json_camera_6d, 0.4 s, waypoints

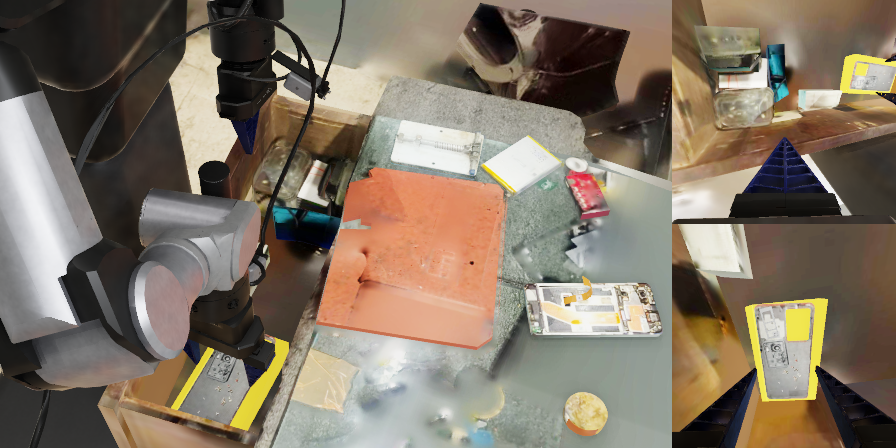R -149 192 1116, 0 62 78, 92 32 -25, 80. L -128 -112 1236, 4 82 57, -32 55 -77, 0. Camera 869, 0 -62 -78
{"right": {"position": [-0.149, 0.192, 1.116], "rotation": [0.403, -0.715, 0.571, 0.915, 0.317, -0.249], "gripper": 0.080}, "left": {"position": [-0.128, -0.112, 1.236], "rotation": [0.947, 0.149, -0.286, -0.319, 0.554, -0.768], "gripper": 0.000}}

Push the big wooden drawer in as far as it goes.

{"right": {"position": [-0.139, 0.143, 1.053], "rotation": [0.413, -0.713, 0.566, 0.911, 0.323, -0.258], "gripper": 0.080}, "left": {"position": [-0.148, -0.134, 1.216], "rotation": [0.944, 0.154, -0.292, -0.328, 0.549, -0.769], "gripper": 0.000}}
